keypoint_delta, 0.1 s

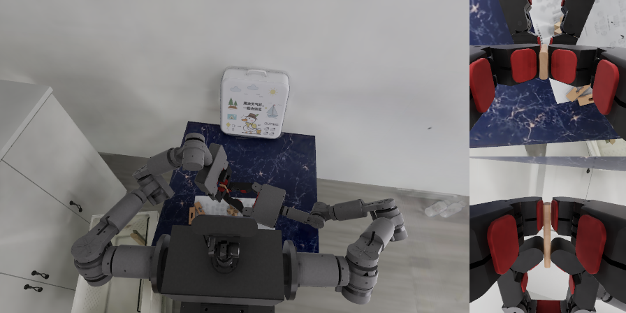R -46 1184 557, -91 13 39, -37 14 -92, 36. L -42 1149 546, 18 98 7, -39 14 -91, 2. Camera 1333, 1 84 54, 100 -1 0

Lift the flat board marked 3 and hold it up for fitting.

R506503499515493540482504455 L500500500502499504498501496
